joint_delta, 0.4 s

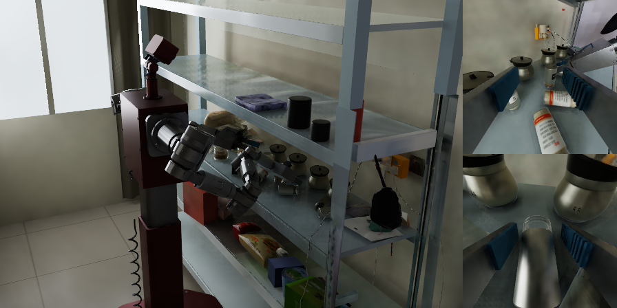R joints 148 -97 14 68 8 -65 -114, 555 -46 32, 77 20 -60, 25 -97 -1, 56. L joints -99 -54 141 -123 5 25 -35, 468 152 131, 69 -69 -22, -71 -70 -1, 57. Torso joints 166. Base. Camera -498 -1715 863, 39 85 -34, 91 -42 0

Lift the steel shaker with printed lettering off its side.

R494486507462499526487473 L500500500500500500500498
